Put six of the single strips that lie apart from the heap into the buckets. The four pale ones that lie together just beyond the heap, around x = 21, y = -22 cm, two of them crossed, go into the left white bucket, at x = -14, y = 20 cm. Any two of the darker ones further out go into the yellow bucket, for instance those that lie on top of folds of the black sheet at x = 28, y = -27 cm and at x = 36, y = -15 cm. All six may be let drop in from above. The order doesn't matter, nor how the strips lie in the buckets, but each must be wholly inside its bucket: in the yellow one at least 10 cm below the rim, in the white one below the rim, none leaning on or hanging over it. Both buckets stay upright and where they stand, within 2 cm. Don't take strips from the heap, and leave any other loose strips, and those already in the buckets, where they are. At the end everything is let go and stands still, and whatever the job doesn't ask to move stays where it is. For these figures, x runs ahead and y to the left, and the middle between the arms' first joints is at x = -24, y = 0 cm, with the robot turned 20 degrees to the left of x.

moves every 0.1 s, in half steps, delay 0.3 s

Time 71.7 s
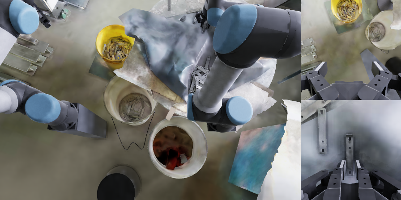C577 R580746413506600499597494475019 L396679373500600505575503434085

R498506501
R498506499
R499506498
R499508498
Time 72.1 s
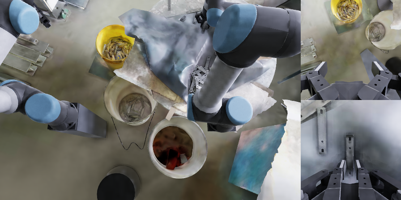C577 R580747413507600499597493475019 L396679373500600505575503434085

R500508500
R498508501
R499506498
R499504498
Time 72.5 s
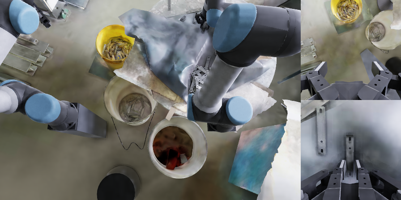C577 R580748413507600499597493475019 L396679373500600505575503434085

hold
hold
hold
R500500500500500500481
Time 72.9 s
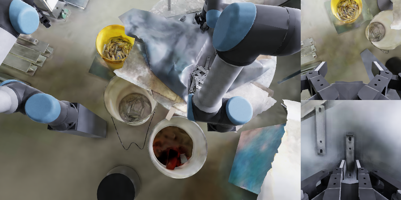C577 R580748413507600499597493475019 L396679373500600505575503434085

R500500500500500500481
R500500500500500500481
R498500501500500500487
R500496500500500500487
R500490500500500500487
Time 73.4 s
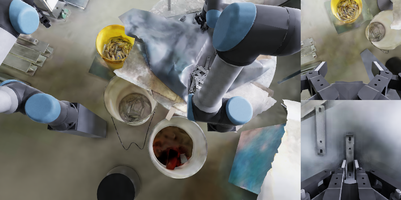C577 R580748413507600499597493475013 L396679373500600505575503434085

R500480500
R501470502
R501464502
R501462502
R501474502
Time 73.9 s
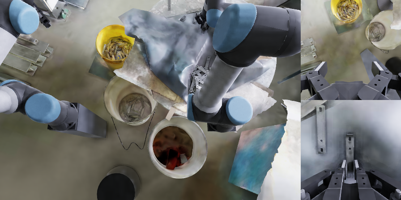C577 R580747412507600498597493475013 L396679373500600505575503434085

R501474504
R501470504
R501474502
R501484502
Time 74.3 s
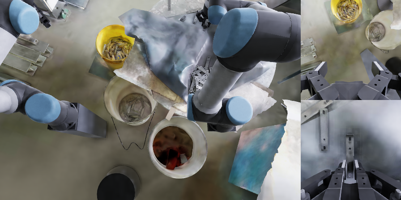C577 R580742412507600498597493475013 L396679373500600505575503434085

R501496502
R501494502
R501496502
R501496502
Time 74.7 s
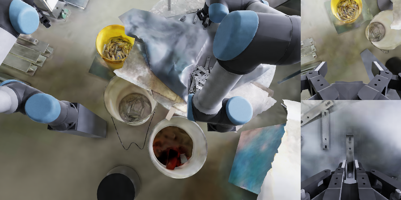C577 R580739412507600498597493475014 L396679373500600505575503434085

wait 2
R494498508
R476494527502494501490
R447490558502486501490
R413486586505478503490
R380484607507472502490
R345486617507466504490
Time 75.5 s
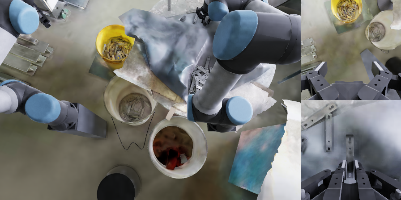C577 R578738416506600499597494477014 L396679373500600505575503434085

R313488619507460504490
R281492611508456506490
R254496595510454506490
R234502574508454508490
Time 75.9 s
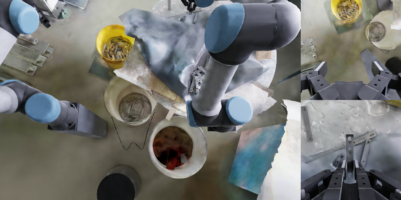C577 R555734435504600505600496494014 L396679373500600505575503434085

R225508549508456508490
R224514521506456509490
R235516495508458506490
R253518474506460507490
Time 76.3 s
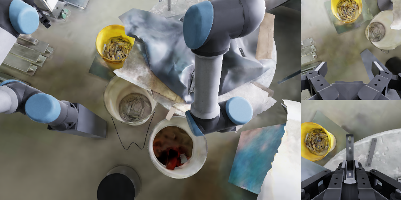C577 R511733452498599511597500522013 L396679373500600505575503434085

R282520461505466505490
R318520454503472505490
R366518457503478503490
R417514469501486502490
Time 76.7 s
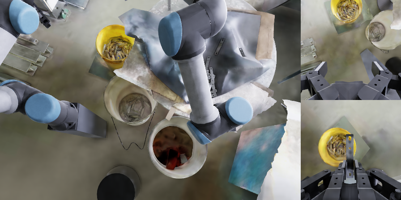C577 R464735451490598515589502546013 L396679373500600505575503434085

R463510485500494500490
R490508494
R499508496
R499506496
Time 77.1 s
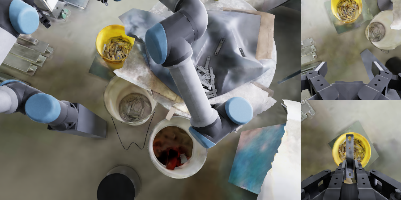C577 R442736445486598515582503557013 L396679373500600505575503434085

R497506497
R498504499
R498504499
hold
hold
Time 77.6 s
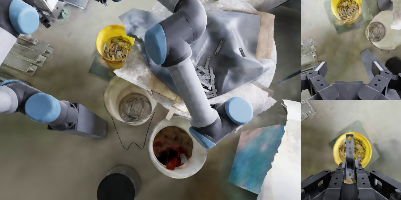C577 R441737445486598515582503557013 L396679373500600505575503434085

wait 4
R500500500500500500514
R500498500500500500506
R500498500500500500506
hold
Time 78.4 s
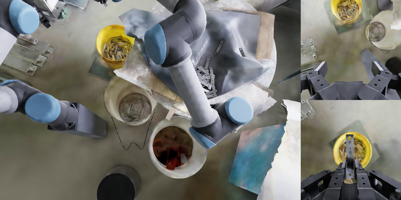C577 R441737445486598515582503557013 L396679373500600505575503434085

hold
hold
hold
hold
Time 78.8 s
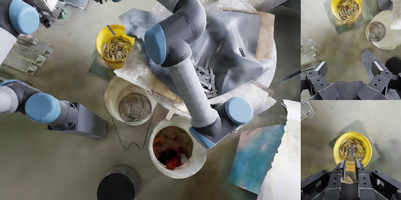C577 R441737445486598515582503557019 L396679373500600505575503434085

hold
hold
hold
hold
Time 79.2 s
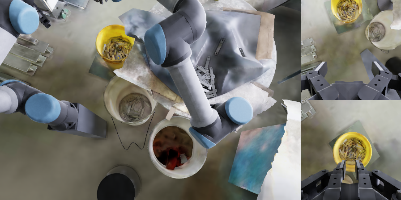C577 R441737445486598515582503557019 L396679373500600505575503434085

hold
R516498504500502500500
R555498518498510499500
R616500537495522497500
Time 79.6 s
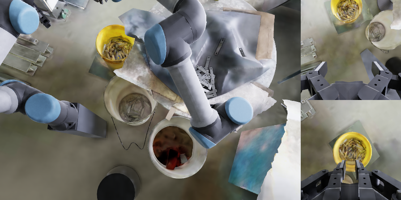C577 R441737445486598515582503557019 L396679373500600505575503434085

R675500550493534496500
R727502549492542494500
R764502534490548492500
R789506513490554492500
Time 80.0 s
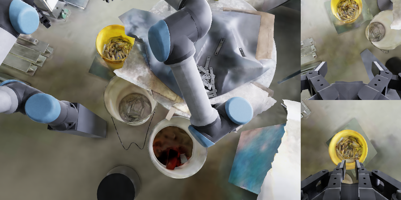C577 R453738448488598514586503550019 L396679373500600505575503434085

R798508484488558493500
R790512455488558493500
R773514428486556493500
R745516409488552493500
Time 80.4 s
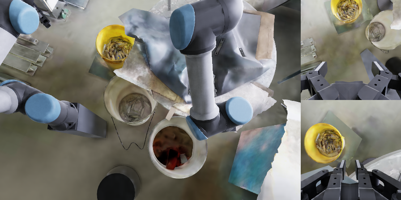C577 R500739453496600509598502522019 L396679373500600505575503434085

R707516400490548494500
R665514404493540496500
R619512420493532498500
R573508447496520499500
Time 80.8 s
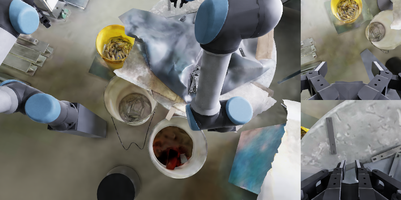C577 R548742440503600501599497488019 L396679373500600505575503434085

R533504477498508499500
R511500495
R504500501
hold
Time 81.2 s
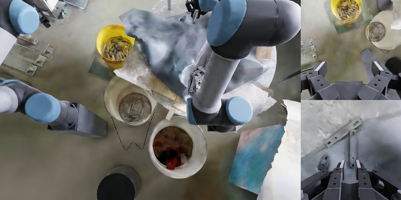C577 R568744427504600496595495470019 L396679373500600505575503434085

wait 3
R502506499
R502510499
R501514498
R501514498
R501514498
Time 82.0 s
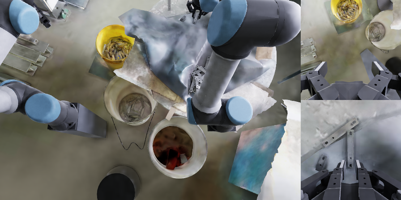C577 R568744427504600496595495470019 L396679373500600505575503434085

R502512499499500498500
R501512498
R501512498
R499510498
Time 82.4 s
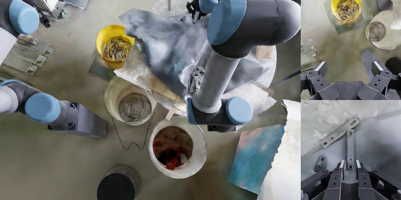C577 R569746427504600496595495470019 L396679373500600505575503434085

R498508499
R499508498
R499508498
R499508498
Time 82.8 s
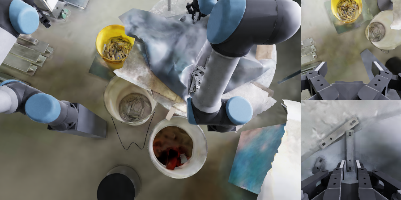C577 R569747427505600496595494470019 L396679373500600505575503434085

R499508498
R499508498
R499510498
R499510498
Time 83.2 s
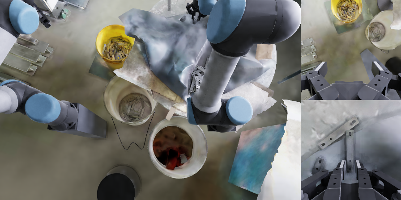C577 R569748427505600496595494470019 L396679373500600505575503434085

R499510498
R499508498
R499508498
R499506496
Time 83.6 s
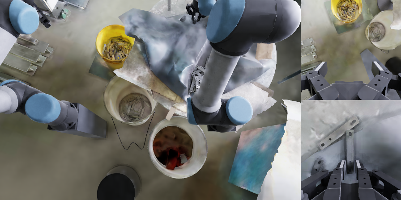C577 R569749427505600496595494470019 L396679373500600505575503434085

R499506496
R499504498
hold
hold
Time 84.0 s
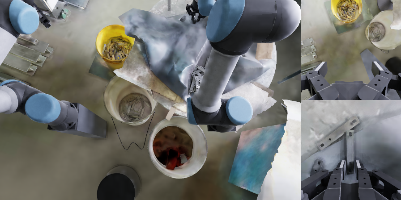C577 R569750427505600496595494470019 L396679373500600505575503434085

hold
hold
hold
hold
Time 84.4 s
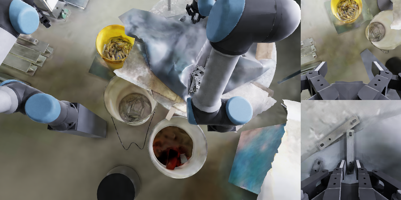C577 R569750426505600496595494470019 L396679373500600505575503434085

hold
hold
hold
hold
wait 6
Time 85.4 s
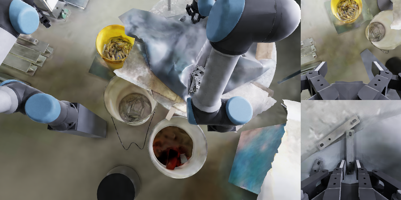C577 R569750426505600496595494470019 L396679373500600505575503434085

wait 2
R499500498500500500481
R500500500500500500481
R499500498500500500481
R498496501499500498487
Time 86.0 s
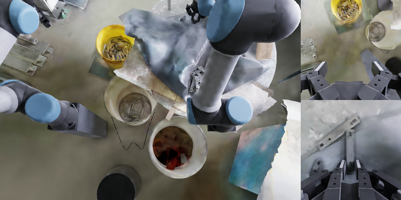C577 R569750426505600496595494470019 L396679373500600505575503434085

R501492502499500498487
R501486502500500500487
R502478501
R503468503
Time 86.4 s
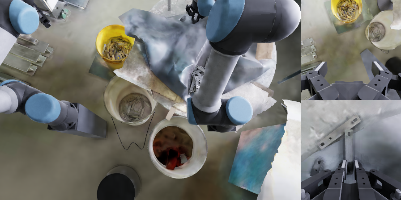C577 R568750426505600496595494470014 L396679373500600505575503434085

R503462505
R503460505
R502470508
R502468508
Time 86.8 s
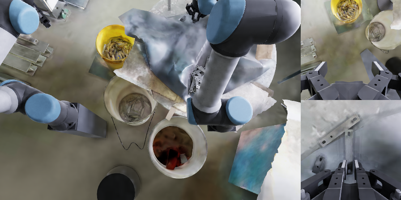C577 R568747426505600495595494471014 L396679373500600505575503434085

R502466508
R502468506
R502482506
R502490508
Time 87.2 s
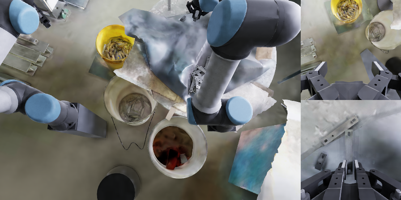C577 R568743426505600495595494471014 L396679373500600505575503434085

R502490508
R502490508
R502492506
R503494505
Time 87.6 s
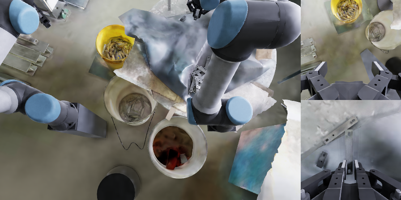C577 R568741426505600495595494471014 L396679373500600505575503434085

R503496503
R502496501
hold
hold
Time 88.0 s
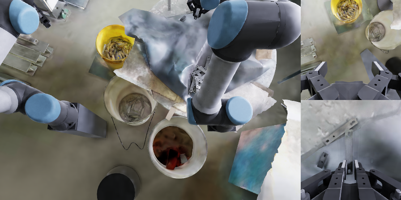C577 R568740426505600496595494470014 L396679373500600505575503434085

hold
hold
hold
hold
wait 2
